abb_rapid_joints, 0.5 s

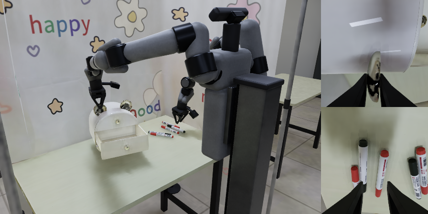R joints -73 25 -111 -61 -61 -26 -11, 449 -206 77, 20 1 -98, -18 98 -2, 31. L joints -66 45 -62 -71 -6 -3 -77, 530 253 257, -2 -8 -100, -95 31 -1, 16. Camera -587 808 694, 72 -61 -34, -64 -76 0
T_ROB_R: MoveAbsJ [-72.8,24.9,-110.7,-61.2,-60.9,-26.4,-11.4], vmax, fine, tool0;
T_ROB_R: g_MoveTo 31.4;
T_ROB_L: MoveAbsJ [-66.5,44.5,-61.6,-70.7,-5.8,-3.3,-76.6], vmax, fine, tool0;
T_ROB_L: g_MoveTo 16.5;

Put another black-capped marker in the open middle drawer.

T_ROB_R: MoveAbsJ [-70.8,25.0,-109.8,-57.6,-61.0,-26.7,-9.3], vmax, fine, tool0;
T_ROB_R: g_MoveTo 31.6;
T_ROB_L: MoveAbsJ [-66.3,44.6,-61.6,-70.6,-5.8,-3.5,-76.7], vmax, fine, tool0;
T_ROB_L: g_MoveTo 3.7;
